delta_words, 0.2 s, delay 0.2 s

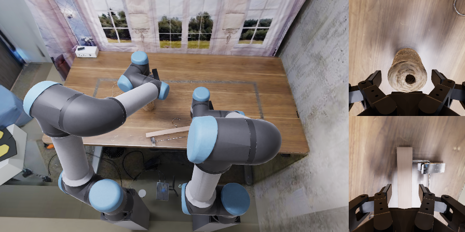R 131 1037 568, 0 100 0, 18 0 -98, 47. L -146 970 718, 1 100 0, 24 0 -97, 85. Camera 1080, 1 86 52, 100 -1 0

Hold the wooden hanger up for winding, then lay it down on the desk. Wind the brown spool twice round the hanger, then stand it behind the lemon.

R right 1 down 15 away 1 tipaway 0 open 1 L left 1 down 22 near 1 tipaway 0
